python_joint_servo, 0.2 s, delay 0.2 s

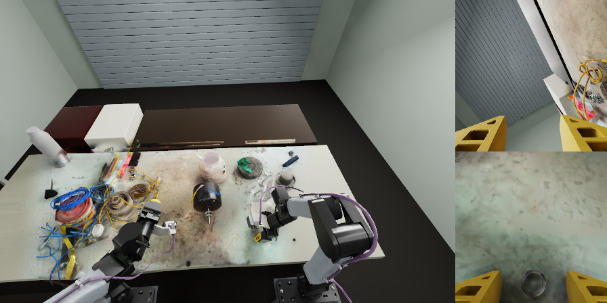R joints 9 96 36 -27 -44 -88, 207 -160 13, -9 70 -71, 99 13 1, 44. L joints -35 44 8 22 -27 109, 272 216 163, 97 -11 -21, -14 45 -88, 36. Camera -88 -46 847, 67 -2 -75, -5 -100 -1
right.servo_j([0.157, 1.679, 0.620, -0.478, -0.775, -1.534])
right.gripper.move(0.044)
left.servo_j([-0.605, 0.767, 0.135, 0.392, -0.477, 1.907])
left.gripper.move(0.036)

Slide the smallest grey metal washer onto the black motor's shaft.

right.servo_j([0.156, 1.698, 0.629, -0.485, -0.777, -1.535])
right.gripper.move(0.014)
left.servo_j([-0.603, 0.767, 0.135, 0.392, -0.478, 1.907])
left.gripper.move(0.037)
